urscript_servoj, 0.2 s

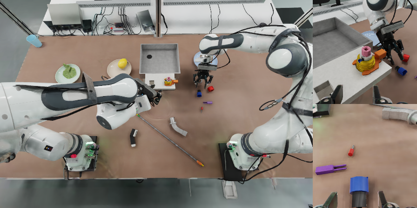R joints -4 45 24 -96 4 93 -152, 408 -305 56, -77 9 -64, 12 99 -1, 57. L joints -22 -14 -41 -142 114 166 -134, 273 21 291, 66 -54 -53, -63 -78 0, 42. Camera -54 20 937, 35 1 -94, -1 -100 -1
servoj([-0.0663, 0.7840, 0.4266, -1.6813, 0.0756, 1.6187, -2.6564]) # right
rq_move(83) # right
servoj([-0.3871, -0.2460, -0.7083, -2.4852, 1.9942, 2.8933, -2.3440]) # left
rq_move(128) # left

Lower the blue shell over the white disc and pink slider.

servoj([-0.0676, 0.7951, 0.4306, -1.6751, 0.0595, 1.6256, -2.6381]) # right
rq_move(81) # right
